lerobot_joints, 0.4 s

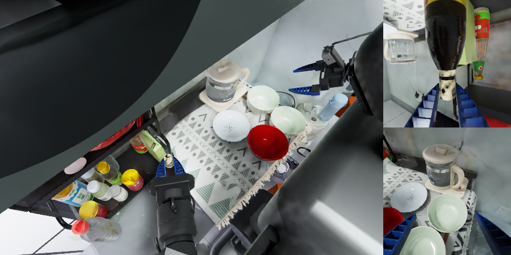R joints 46 -37 -48 -125 74 -58 34, 250 -409 218, 77 32 -55, 39 -92 1, 102. L joints 30 48 -6 -144 -143 -18 95, 335 159 213, 81 -50 -31, 53 85 1, 27. Camera 130 255 771, 37 -35 -86, -68 -73 0
{"right_j1.pos": 46.0, "right_j2.pos": -37.2, "right_j3.pos": -48.2, "right_j4.pos": -125.2, "right_j5.pos": 73.5, "right_j6.pos": -57.8, "right_j7.pos": 34.3, "right_grip.pos": 100, "left_j1.pos": 30.1, "left_j2.pos": 48.4, "left_j3.pos": -5.9, "left_j4.pos": -143.9, "left_j5.pos": -142.8, "left_j6.pos": -17.9, "left_j7.pos": 94.8, "left_grip.pos": 26}

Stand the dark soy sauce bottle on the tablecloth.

{"right_j1.pos": 46.0, "right_j2.pos": -37.2, "right_j3.pos": -48.2, "right_j4.pos": -125.2, "right_j5.pos": 73.5, "right_j6.pos": -57.8, "right_j7.pos": 34.3, "right_grip.pos": 100, "left_j1.pos": 18.6, "left_j2.pos": 36.0, "left_j3.pos": -23.5, "left_j4.pos": -142.7, "left_j5.pos": -152.4, "left_j6.pos": -29.1, "left_j7.pos": 100.1, "left_grip.pos": 14}
